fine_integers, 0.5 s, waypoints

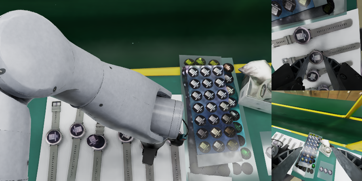R 356 -294 338, 56 16 -81, 27 -96 0, 82. L 272 -22 29, -1 0 -100, -97 26 1, 39. Camera 108 23 847, 37 -2 -93, -5 -100 0
35552,-29364,33764,-28873,-3927,-9288,8210,27190,-2177,2861,19050,-24896,-83,3883

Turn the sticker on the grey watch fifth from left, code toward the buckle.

35552,-29364,33764,-28873,-3927,-9288,8210,27216,-2166,3014,18546,-25287,-65,2068
